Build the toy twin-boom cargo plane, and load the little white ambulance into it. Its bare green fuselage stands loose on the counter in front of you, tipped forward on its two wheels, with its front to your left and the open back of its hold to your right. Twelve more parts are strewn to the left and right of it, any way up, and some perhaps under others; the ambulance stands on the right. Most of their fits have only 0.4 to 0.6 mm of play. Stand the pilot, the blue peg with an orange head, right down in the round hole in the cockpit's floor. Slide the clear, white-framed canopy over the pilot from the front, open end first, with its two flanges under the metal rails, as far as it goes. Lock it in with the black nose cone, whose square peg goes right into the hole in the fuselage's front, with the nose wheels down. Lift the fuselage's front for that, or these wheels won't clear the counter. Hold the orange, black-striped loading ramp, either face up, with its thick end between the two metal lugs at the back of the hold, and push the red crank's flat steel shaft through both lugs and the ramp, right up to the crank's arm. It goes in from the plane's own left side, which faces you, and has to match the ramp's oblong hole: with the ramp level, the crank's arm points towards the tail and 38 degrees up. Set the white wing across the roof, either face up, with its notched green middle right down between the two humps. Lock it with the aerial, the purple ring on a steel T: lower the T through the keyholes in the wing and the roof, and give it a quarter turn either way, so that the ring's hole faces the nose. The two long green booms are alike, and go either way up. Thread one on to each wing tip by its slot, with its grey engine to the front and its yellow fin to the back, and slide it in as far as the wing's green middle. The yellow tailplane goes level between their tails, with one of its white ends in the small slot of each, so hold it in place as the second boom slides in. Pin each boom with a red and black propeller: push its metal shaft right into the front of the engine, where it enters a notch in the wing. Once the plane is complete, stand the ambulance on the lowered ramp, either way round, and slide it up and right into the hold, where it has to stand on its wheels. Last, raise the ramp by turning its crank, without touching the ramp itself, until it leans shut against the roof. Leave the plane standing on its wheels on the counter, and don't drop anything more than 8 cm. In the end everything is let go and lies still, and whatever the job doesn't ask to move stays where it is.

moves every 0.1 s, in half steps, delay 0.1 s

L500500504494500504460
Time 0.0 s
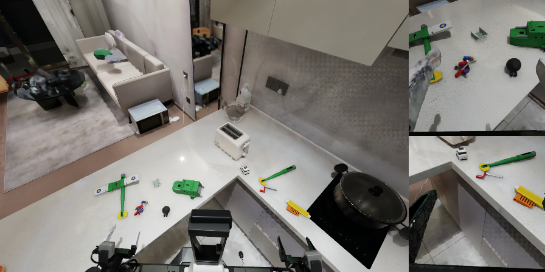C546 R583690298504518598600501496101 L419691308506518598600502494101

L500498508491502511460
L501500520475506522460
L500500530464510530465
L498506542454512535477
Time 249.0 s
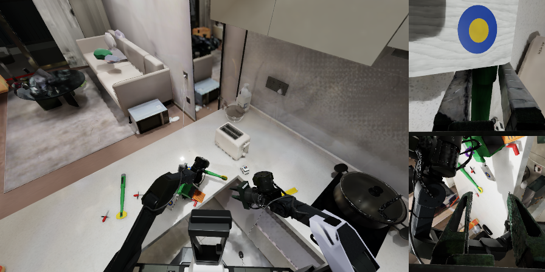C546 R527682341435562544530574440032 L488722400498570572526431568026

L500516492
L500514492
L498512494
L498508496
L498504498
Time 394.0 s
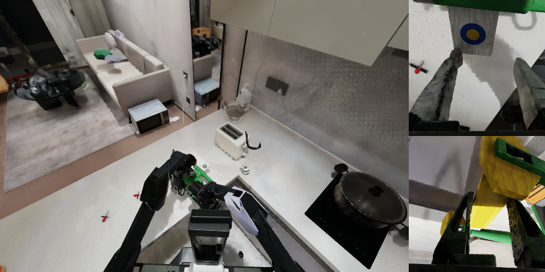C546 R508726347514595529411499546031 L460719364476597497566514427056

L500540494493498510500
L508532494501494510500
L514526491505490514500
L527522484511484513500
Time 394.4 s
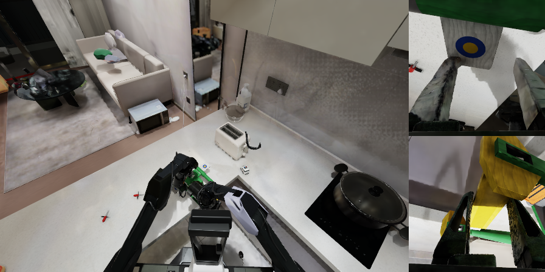C546 R508726347514595529411499546031 L459724364470595495569518430056

L525520484506490508500
L517516489
L510514493
L508514494
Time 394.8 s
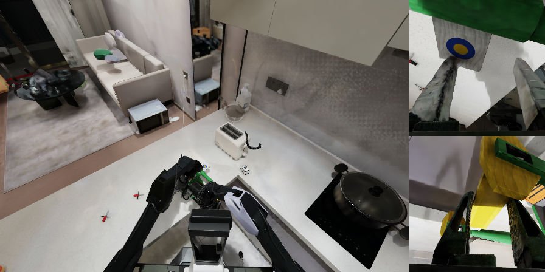C546 R508726347514595529411499546031 L461725363465594498572525436056

L508514494
L508514494
L508514496
L508512496
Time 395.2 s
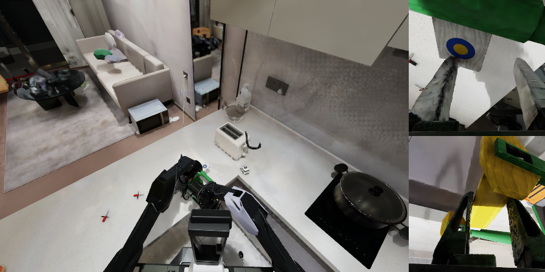C546 R508726347514595529411499546031 L461725363465594498572525436056

L508512496
L506512496
L506512496
L508512496
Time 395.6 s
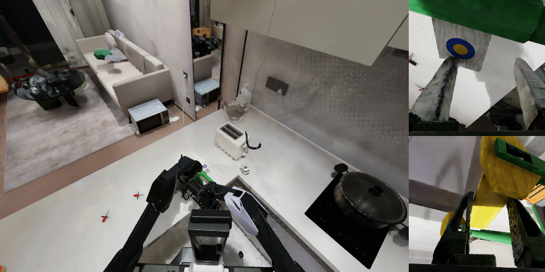C546 R508726347514595529411499546031 L461725362465594498572525436056

L508512496
L506510498
L506510498
L506512498
L508512496
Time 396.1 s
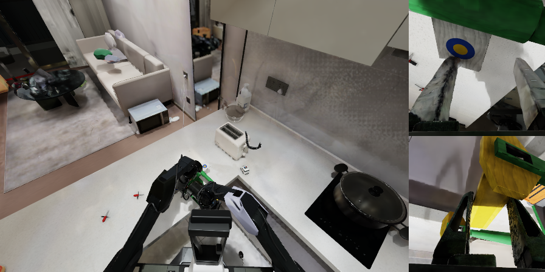C546 R508726347514595529411499546031 L461725362465594498572525436056

L506510496
L506510498
L508510498
L508510498
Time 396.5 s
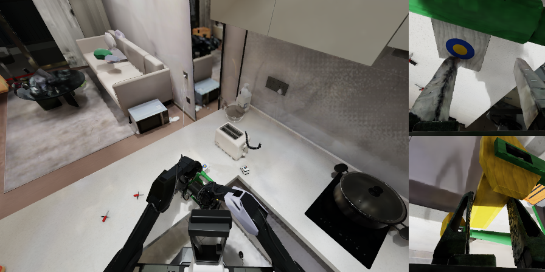C546 R508725347514595529411499546031 L461725362465594498572526436056

L510508501
L514508505
L516510505502502496500
L512510503
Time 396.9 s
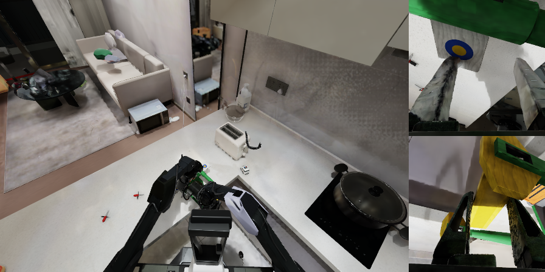C546 R508726347514595529411499546031 L462725363465594498572525436056

L508510502
L508510502
L508510502
L508510502
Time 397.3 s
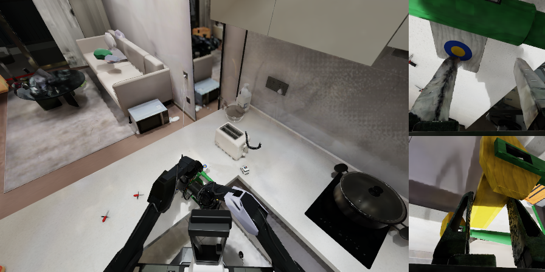C546 R508726347514595529411499546031 L462725363466594498572525436056

L508510502
L508510502
L508510502
L508510502
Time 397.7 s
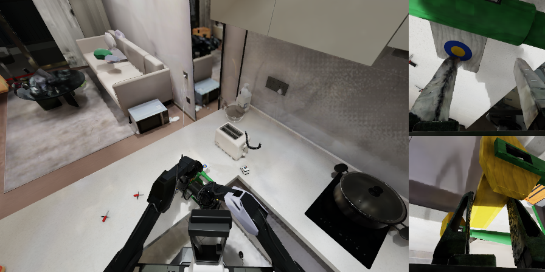C546 R508726347514595529411499546031 L462725363466594498572525436056

L508510502
L508510502
L508510502
L508510502
L512510505
L515508509
L516510507502502496500
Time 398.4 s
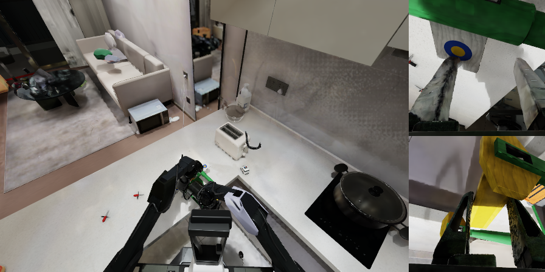C546 R508725347514595529411499546031 L463725363466594499572525436056

L508510504
L504510502
L502510502
L502510502
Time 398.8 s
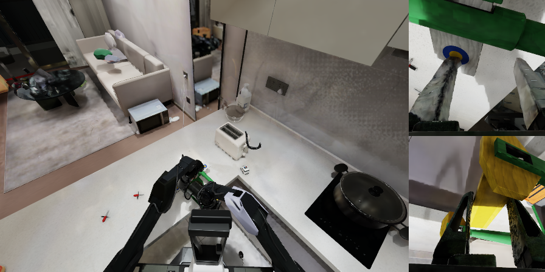C546 R508725347514595529411499546031 L464725364468595500572525436056

L502510502
L502510502
L502510502
L502510502
L502510502
L502510502
L502510502
L502510502
L502510502
L506510504
L510510507
L510510507502502498500
L506510506
L504510502
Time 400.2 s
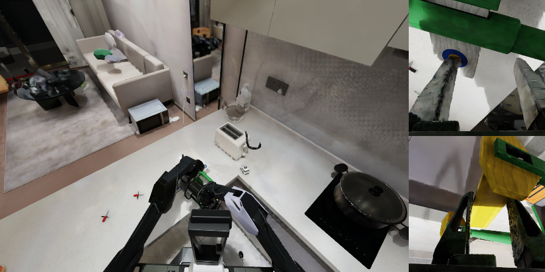C546 R508725347514595529411499546031 L465725364469595501572525436056

L502510502
L502510502
L502510502
L502510502
L502510502
L502510502
L502510502
L502510502
L502510502
L502510502
L502510502
L504510506
L508510508
L508510508502502500500
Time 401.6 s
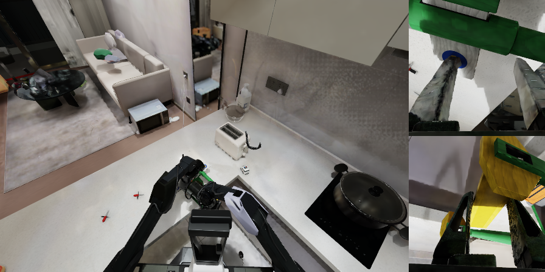C546 R508725347514595529411499546031 L466725365469595502572525436056

L506510506
L502510504
L502510502
L502510502
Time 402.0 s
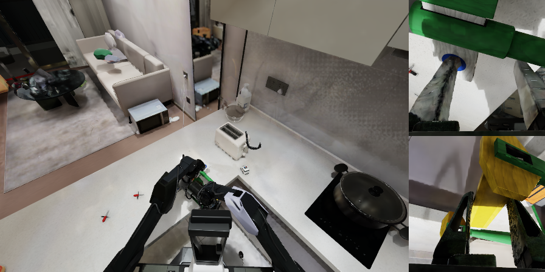C546 R508725347514595529411499546031 L467725365470595503572525436056

L502510502
L502510502
L502510502
L502510502
L502510502
L502510502
L502510502
L502510502
L500510502
L502510502
L502510502
L502510502
L500510502
L500510502
L500510500500500500500
L498508500
L498508500
L500508500
L500508500
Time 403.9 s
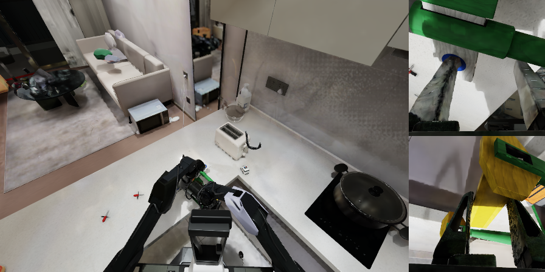C546 R508725347514595529411499546031 L467725365470595504572525436056

L498508500
L498508500
L500508500
L498508500
L500508500
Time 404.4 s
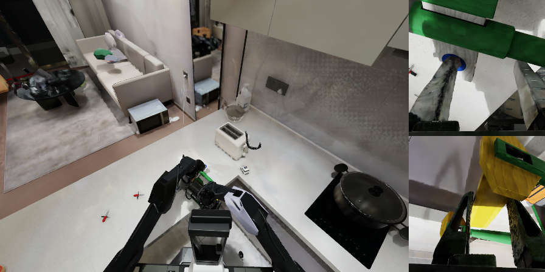C546 R508725347514595529411499546031 L467725365470595504572525436056

L500508500
L498508500
L498508500
L500508500
L498508500
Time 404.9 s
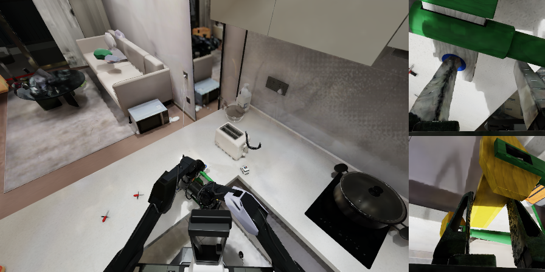C546 R508725347514595529411499546031 L467725365470595504572525436056

L498508500
L494502506498504494500
L493498510495508488500
L474478500494510496500
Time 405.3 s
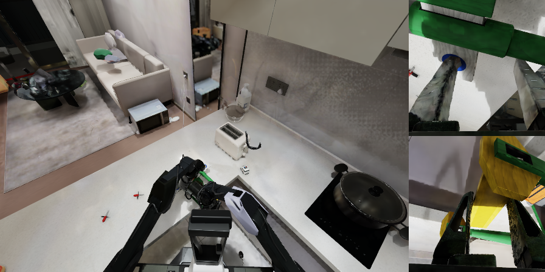C546 R508725347514595529411499546031 L467725365472596503571523433056

L451460491495512512500
L451456491492510504500
L466456502491504488500
L477464511499498488500
